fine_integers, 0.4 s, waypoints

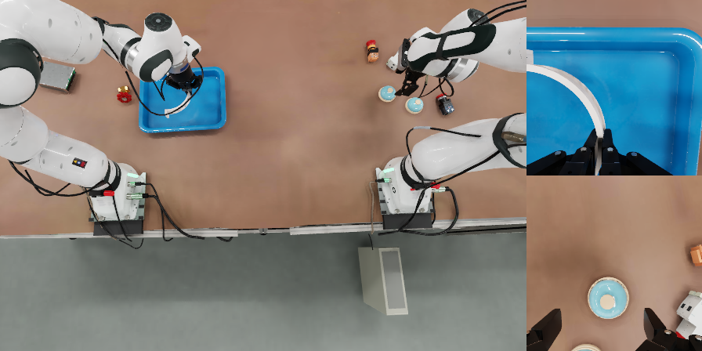R 337 -517 90, 3 17 -98, 99 -16 1, 87. L 332 266 82, -1 2 -100, 4 -100 -2, 8. Camera -238 -3 1104, 23 0 -97, -2 -100 0
33677,-51654,9023,-23004,-19637,-2092,8707,33176,26572,8197,-31233,-565,218,786

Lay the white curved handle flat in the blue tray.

33678,-51665,9023,-22994,-19644,-2087,8705,32373,27028,8220,-31378,-640,-1,0
